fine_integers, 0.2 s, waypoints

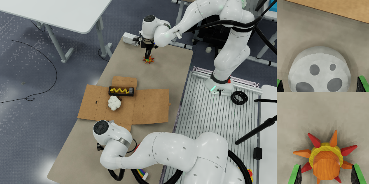R 549 -384 43, 0 0 -100, 6 -100 0, 64. L 544 344 28, 0 -1 -100, -87 -49 1, 89. Camera 305 570 1169, 16 -48 -86, -95 -32 0
54923,-38402,4296,31397,874,2,6427,54434,34398,2768,27078,-15780,-16,8940

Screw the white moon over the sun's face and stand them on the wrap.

54898,-38386,3959,31343,877,78,6465,54440,34408,2291,27077,-15754,5,8940
